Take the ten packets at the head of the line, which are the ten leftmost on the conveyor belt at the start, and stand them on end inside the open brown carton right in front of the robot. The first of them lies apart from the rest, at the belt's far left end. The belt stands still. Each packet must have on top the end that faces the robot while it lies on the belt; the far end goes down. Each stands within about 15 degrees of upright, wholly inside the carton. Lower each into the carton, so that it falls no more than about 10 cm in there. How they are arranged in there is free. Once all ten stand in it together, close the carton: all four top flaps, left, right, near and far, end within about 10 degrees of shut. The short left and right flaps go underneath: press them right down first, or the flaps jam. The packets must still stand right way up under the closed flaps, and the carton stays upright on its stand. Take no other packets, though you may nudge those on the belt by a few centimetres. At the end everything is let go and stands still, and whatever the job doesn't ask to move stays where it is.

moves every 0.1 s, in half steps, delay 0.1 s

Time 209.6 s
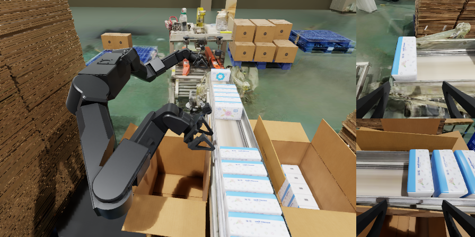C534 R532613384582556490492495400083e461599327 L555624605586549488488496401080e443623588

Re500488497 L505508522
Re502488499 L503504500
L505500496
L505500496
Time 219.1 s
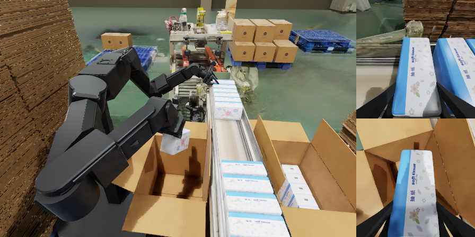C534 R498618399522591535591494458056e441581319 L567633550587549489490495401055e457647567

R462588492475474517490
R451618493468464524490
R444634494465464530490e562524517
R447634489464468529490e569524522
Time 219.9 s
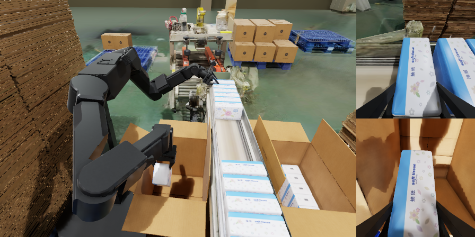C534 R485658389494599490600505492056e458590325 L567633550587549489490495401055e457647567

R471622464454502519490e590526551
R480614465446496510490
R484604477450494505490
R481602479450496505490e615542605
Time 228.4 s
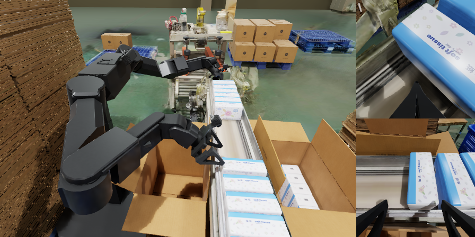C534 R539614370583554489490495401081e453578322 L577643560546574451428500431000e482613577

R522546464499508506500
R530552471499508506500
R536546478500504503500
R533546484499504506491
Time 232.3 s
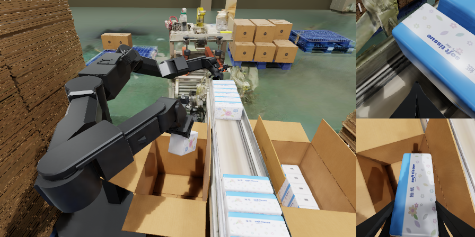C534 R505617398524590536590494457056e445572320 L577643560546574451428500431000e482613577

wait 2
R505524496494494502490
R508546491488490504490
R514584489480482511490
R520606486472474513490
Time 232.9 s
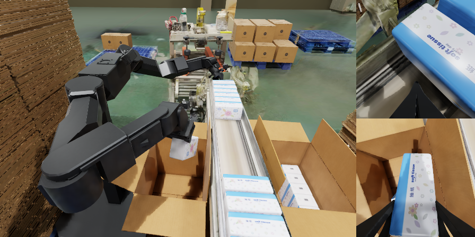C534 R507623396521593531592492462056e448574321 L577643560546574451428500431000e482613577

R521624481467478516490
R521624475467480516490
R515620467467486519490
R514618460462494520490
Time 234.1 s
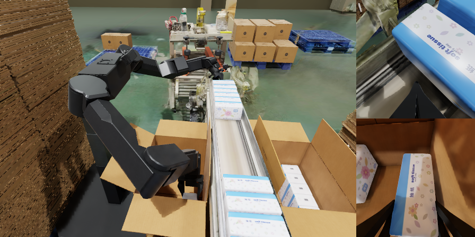C534 R514690377498587451599494484056e487596346 L577643560546574451428500431000e482613577

R508546491e521516529
R512530493
R513510500
R503504503
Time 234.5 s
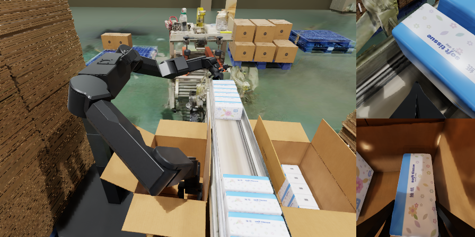C534 R514699375496585447599495484056e491601351 L577643560546574451428500431000e482613577

R502500506
R502498506
R502498506
R502498506
R502498506
R502498506
R501498504
hold
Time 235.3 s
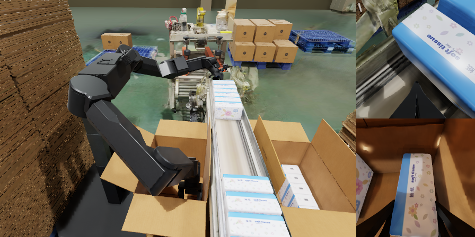C534 R514700375496585447599495484056e491602352 L577643560546574451428500431000e482613577

hold
hold
R502498499502500499514
R502498499502500499511
R500480497500500500510
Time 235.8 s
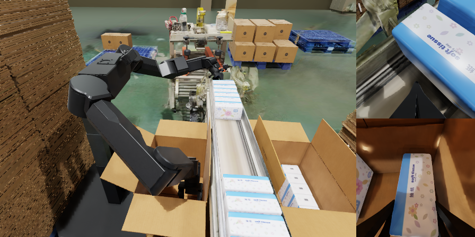C534 R514700375496585447599494484060e491602352 L577643560546574451428500431000e482613577

R499464498
R495432504507500497500
R498404501512500493500
R497380505536500481500
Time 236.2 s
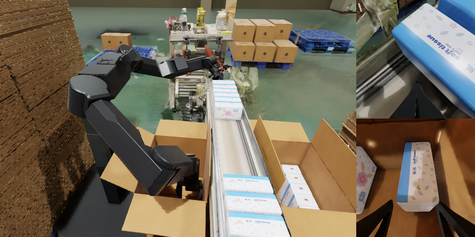C534 R513692376497585448599494484065e488597347 L577643560546574451428500431000e482613577

R490372516557500472500
R482362507557514469505e374410398
R487362503552526469505e371426417
R494362502545534466505
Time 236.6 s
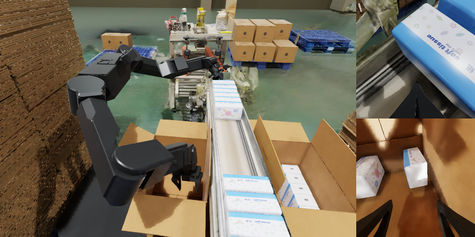C534 R512668377511597480595484472068e470582330 L577643560546574451428500431000e482613577

R492364496543544468500
R492368493540548470505
R495368494539548471500
R505376491536548468505
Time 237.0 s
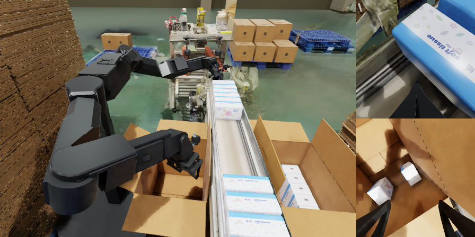C534 R512643376528596503574480436073e447574320 L577643560546574451428500431000e482613577

R513382482534550465500
R527400473531548465507
R541412465528548462506
R562438453524550460500
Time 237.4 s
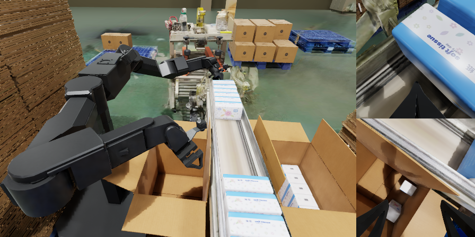C534 R517622371553584510540486409080e433572318 L577643560546574451428500431000e482613577

R577454443519550457500
R586484438514544463500
R590508440509538470500
R575518450506530479500
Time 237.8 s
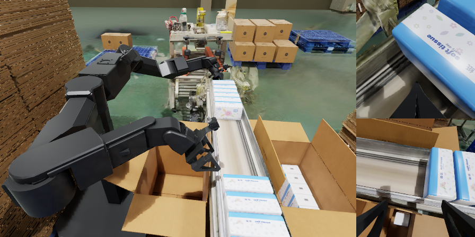C534 R534612359578562497503491400081e434572318 L577643560546574451428500431000e482613577

R554514462504522486500e538526505
R525528477504512492500e520526502
R507550489
R495544504
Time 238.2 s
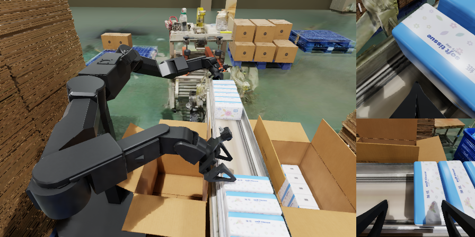C534 R543615353584553488489495401081e441576319 L577643560546574451428500431000e482613577

R497530513
R499522527
R498522535499498506500
R497520541501496507500
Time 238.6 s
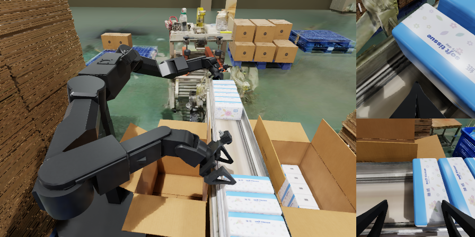C534 R544617353584552485485495401081e444578319 L577643560546574451428500431000e482613577

R496520547501492507500
R498500535501492504500
R497482525501494504500
R466480486501502504500
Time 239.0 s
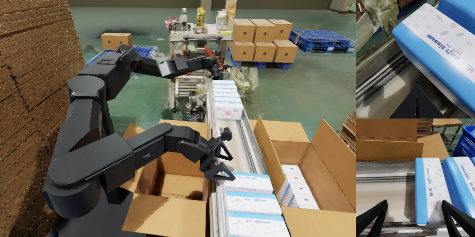C534 R544617357583554485486495401082e446578320 L577643560546574451428500431000e482613577

R438478452500508500500
R447486450499508498500
R476490473
R499496511
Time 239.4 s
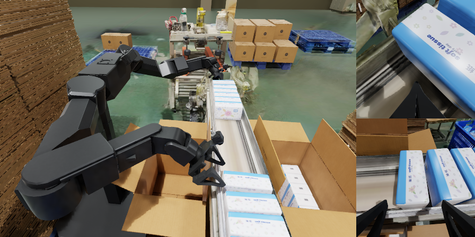C534 R536615349581556481481494402082e437576318 L577643560546574451428500431000e482613577

R501496514
R500496510
R500496510
R501496507
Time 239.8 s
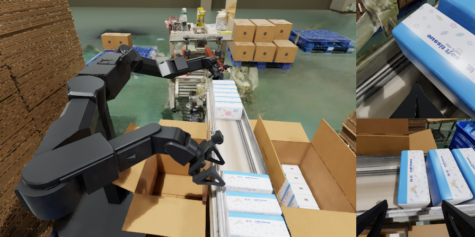C534 R536615350581556482482494402082e437576318 L577643560546574451428500431000e482613577

R502496506
hold
hold
hold
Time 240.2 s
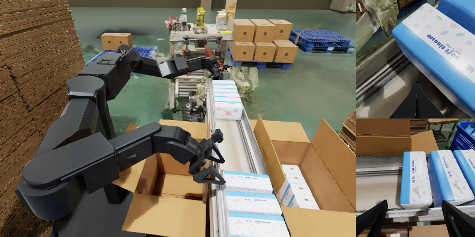C534 R536614351582555483483494402082e437576318 L577643560546574451428500431000e482613577

hold
R503504497500496500500
R507508497500492500500
R516522482
R524536473500506503500
R530546471501508504500
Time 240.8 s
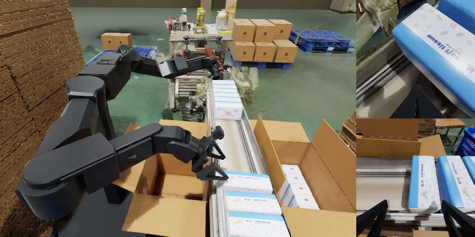C534 R538614353584553488489495401082e438576318 L577643560546574451428500431000e482613577

R532556482501504507500
R529548479499504506490
R527540473499504506490
R515532477499504506495
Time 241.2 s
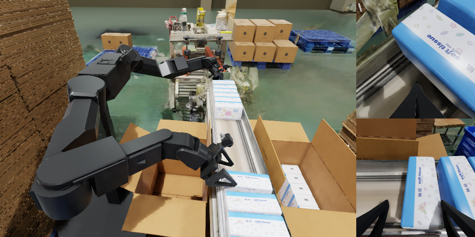C534 R545619352584553488489496401075e442577319 L577643560546574451428500431000e482613577

R505526481499506506500
R499522486499504506492
R500522487498502504492
R499522486500504503460
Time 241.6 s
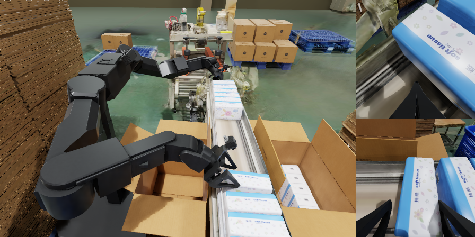C534 R547620351584553488489495401066e444578319 L577643560546574451428500431000e482613577

R496522488499504506460
R498494491499502506460
R499472493500502503460
R504424492500502500460
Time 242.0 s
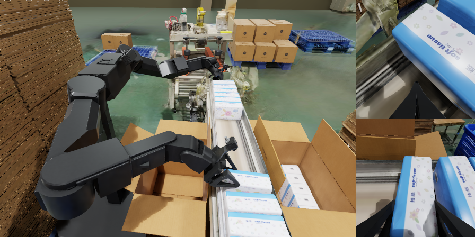C534 R546620350583555487488495401056e444577319 L577643560546574451428500431000e482613577

R508384494
R501350502498494491490
R490344510498486491490
R446392528494464499490
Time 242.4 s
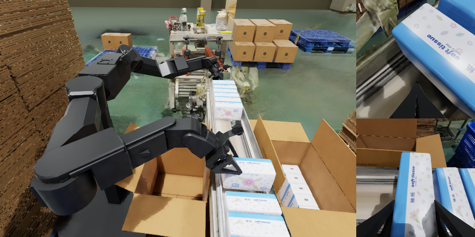C534 R546605352579561491493495400056e441573319 L577643560546574451428500431000e482613577

R407434544493446508490
R381466547494442515490
R387462555493440511490
R392460561492440509490
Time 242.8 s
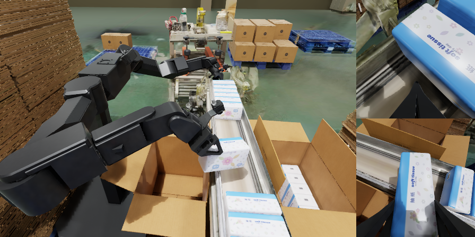C534 R530598361570570515528493404056e428570317 L577643560546574451428500431000e482613577

R394464563493440511490
R402482569492440512490
R411498574489440512490
R434534584484450513490
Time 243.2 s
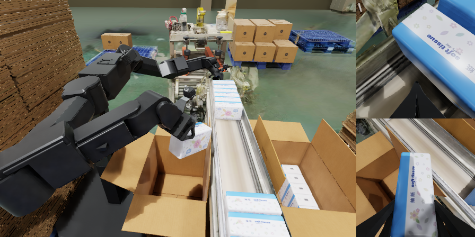C534 R506596376543581541572497431056e421570317 L577643560546574451428500431000e482613577

R462560593482456509490
R483584593482464507490
R498598581485478507490e597518509
R500574557489486506490e576522508
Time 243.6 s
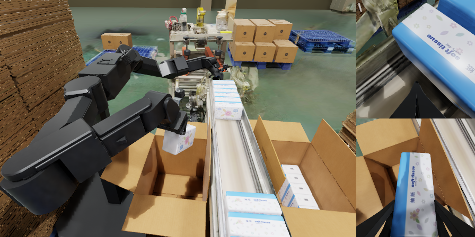C534 R502608391527588539587494451056e432570318 L577643560546574451428500431000e482613577

R502548547494488502490
R503512523496496495490
R497502513
R494500505
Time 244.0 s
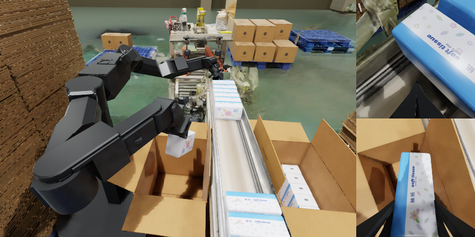C534 R503617398524590536589494455056e443573319 L577643560546574451428500431000e482613577

R495498504
R495498504
R495498504
R497498503
hold
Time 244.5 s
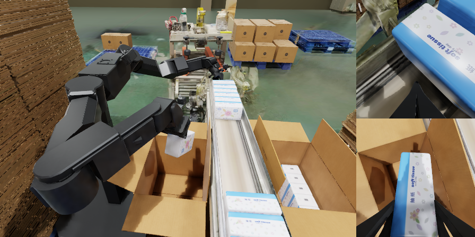C534 R502617398524590536590494456056e443573319 L577643560546574451428500431000e482613577

hold
hold
R496522498491492502490
R493546495484486505490
R488588494473474514490
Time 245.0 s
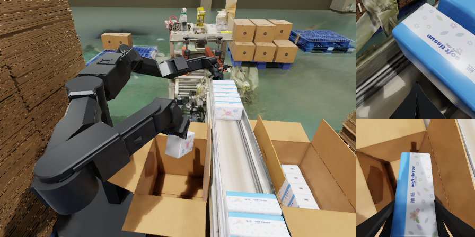C534 R503618398525591534590492457056e443573319 L577643560546574451428500431000e482613577

R490614490461466516490
R490628485459472520490
R492628478458476518490
R494626467458486518490
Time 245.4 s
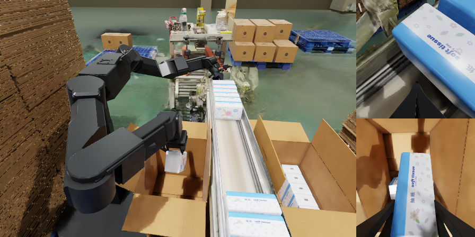C534 R499638396512598513598491481056e455578323 L577643560546574451428500431000e482613577

R494622461460494517490e572528535
R495620455459500513490e571524540
R497616451456504512490
R500610459453504512490
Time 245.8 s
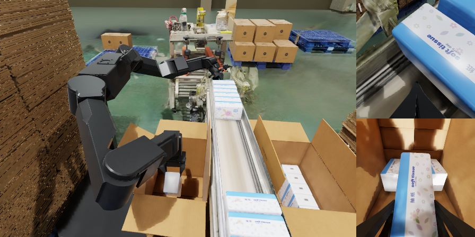C534 R497665387502598480599496491056e470586331 L577643560546574451428500431000e482613577

R500612464449504513490
R496610473450502512490e588558583
R501602476455502508490e580556590
R505584478468498505490
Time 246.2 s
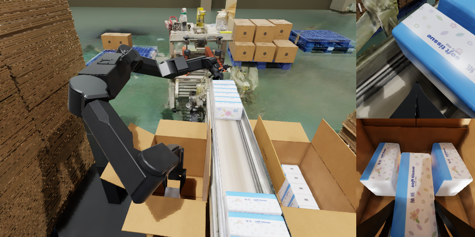C534 R496686382495586449599500490056e484597343 L577643560546574451428500431000e482613577

R508574481486502501490
R502554483493504501490
R503538482493504501490
R509520492
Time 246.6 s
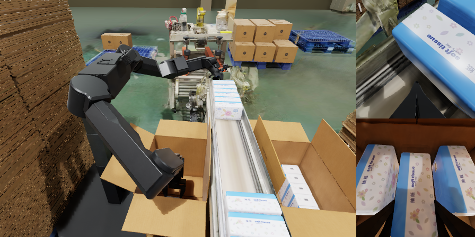C534 R496699380494581442599500490056e490604351 L577643560546574451428500431000e482613577

R508508494
R505504493
R505504493
R505502493
R503502495
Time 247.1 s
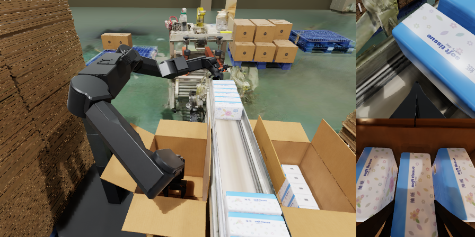C534 R497700380494581442599500489056e490606351 L577643560546574451428500431000e482613577

R503502497
hold
hold
hold
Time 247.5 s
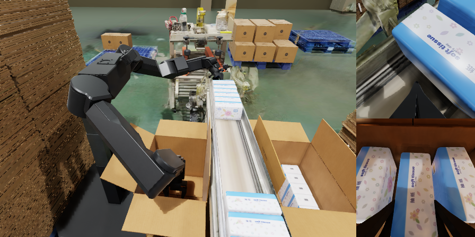C534 R497700379494580441599500489056e490606352 L577643560546574451428500431000e482613577

hold
R499500498500500500514
R499498498500500500512
R499480498500500500510
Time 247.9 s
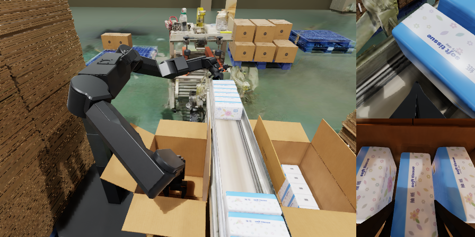C534 R497700379494580441599500489060e490605352 L577643560546574451428500431000e482613577

R500462500
R503424503509500495500
R508390504518500491500
R521364506544502478500
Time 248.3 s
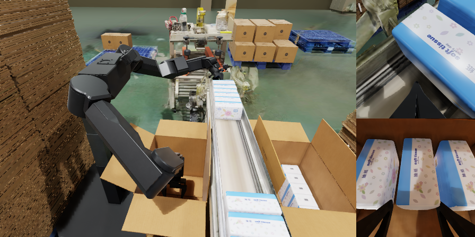C534 R496693378494581441599500489065e487601348 L577643560546574451428500431000e482613577

R524358514563504467500
R520350496561522461505
R518350488554536462505
R522356482550542463506
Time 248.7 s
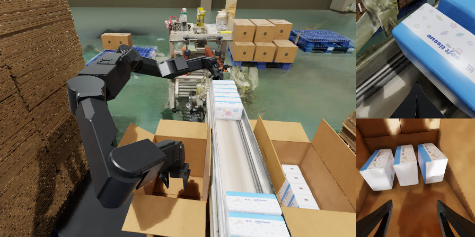C534 R500668378508597475596486476068e467582329 L577643560546574451428500431000e482613577

R525358477547548462500
R526362469542554463505
R526362469541554465500
R532368464538552461505
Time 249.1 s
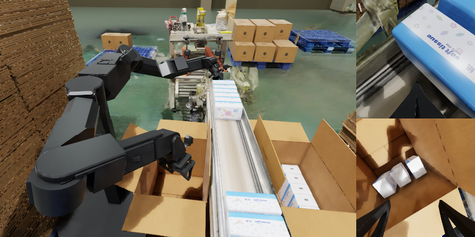C534 R505643373525597502575482436074e441573319 L577643560546574451428500431000e482613577

R540376457534552460500
R550394444533554458506
R564406436530552455505
R577434417523552458500
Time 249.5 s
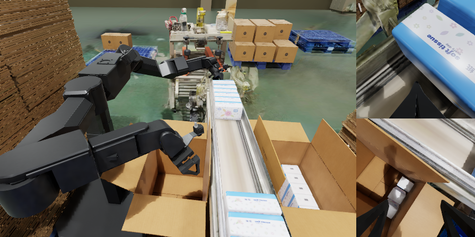C534 R514622364553584511540486409079e425571317 L577643560546574451428500431000e482613577

R592452400517552458500
R595476398513546462500
R591494406509540467500
R571508432508530478500
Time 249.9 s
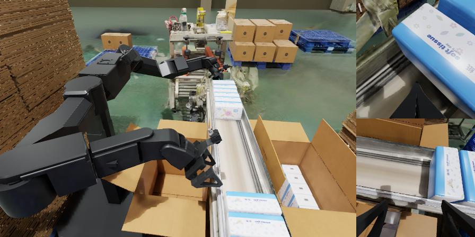C534 R533613346578562497503492400081e425571317 L577643560546574451428500431000e482613577

R551506446503522485500
R525522470501512492500
R506542488
R495540509
